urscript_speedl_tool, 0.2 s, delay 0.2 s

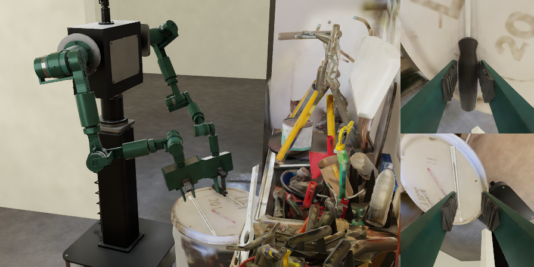R -47 858 1611, 17 96 23, -92 24 -31, 34. L 98 975 1902, 15 97 -18, -82 2 -57, 29. Camera 803, 0 34 94, 100 0 0

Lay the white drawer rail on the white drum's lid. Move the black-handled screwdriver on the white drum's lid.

speedl(in_tool([0.000, 0.000, 0.000, 0.00, 0.00, 0.00]), a=5) # right
rq_move(147) # right
speedl(in_tool([0.004, 0.004, -0.002, 0.00, 0.00, 0.00]), a=5) # left
rq_move(201) # left
